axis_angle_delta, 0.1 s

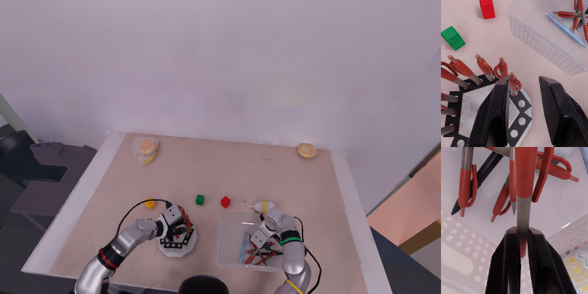R 353 -206 67, 6 -2 -100, 68 73 2, 8. L 314 116 184, 43 -61 -67, -79 -61 5, 26. Camera -46 -31 991, 68 3 -73, 6 -100 1

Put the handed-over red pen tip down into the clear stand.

right position: -0.1 3.5 2.0; rotation: 0.79 0.08 -0.60 12.5; gripper: 0.0
left position: -0.1 -2.3 0.9; rotation: -0.94 -0.33 0.00 8.0; gripper: 3.6
